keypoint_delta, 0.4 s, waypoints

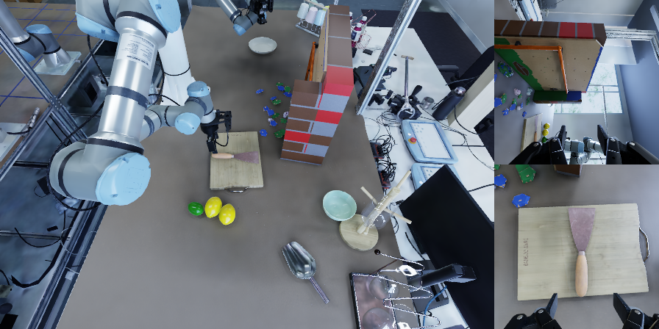R -136 895 736, 13 99 -3, 1 -3 -100, 88. L 100 649 1429, 28 -3 -96, 0 -100 4, 54. Camera 1000, 0 82 58, 100 -1 0

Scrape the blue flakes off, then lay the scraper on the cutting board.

R500462500500500499499500499 L500500500500496500500505500
